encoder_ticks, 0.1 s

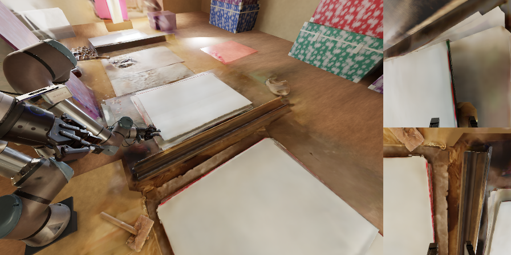R joints 45 -127 111 -94 -70 -41, 372 -273 523, 47 2 -88, -1 100 1, 30. L joints 52 -51 116 -27 59 68, 599 93 33, 85 0 -53, -53 -1 -85, 33. Camera 492 -586 845, 33 56 -76, 87 -50 1
2563,608,3307,984,1249,1582,30,2634,1469,3369,1743,2716,2819,33

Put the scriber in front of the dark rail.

2563,608,3307,984,1249,1582,30,2619,1473,3364,1753,2705,2807,32
